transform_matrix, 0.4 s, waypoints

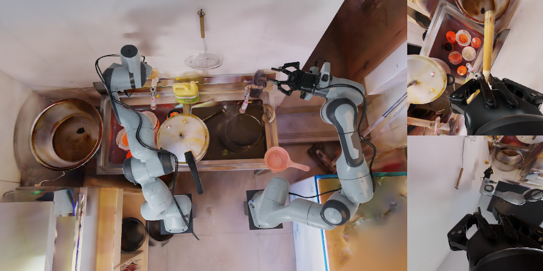R 497 -246 750, 34 94 -4, -90 32 -30, 39. L 666 406 429, 6 21 -98, 91 39 14, 16. Camera 2 0 1794, 24 4 -97, -5 -100 -6
right matrix: 0.268 -0.900 0.343 0.497 -0.138 0.317 0.938 -0.246 -0.953 -0.299 -0.040 0.750; gripper: 0.039
left matrix: -0.413 0.909 0.062 0.666 0.896 0.393 0.206 0.406 0.163 0.141 -0.976 0.429; gripper: 0.016

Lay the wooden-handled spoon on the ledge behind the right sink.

right matrix: 0.268 -0.900 0.344 0.497 -0.139 0.317 0.938 -0.246 -0.953 -0.299 -0.040 0.750; gripper: 0.040
left matrix: -0.182 0.967 0.180 0.685 0.929 0.110 0.352 0.229 0.321 0.231 -0.918 0.400; gripper: 0.000
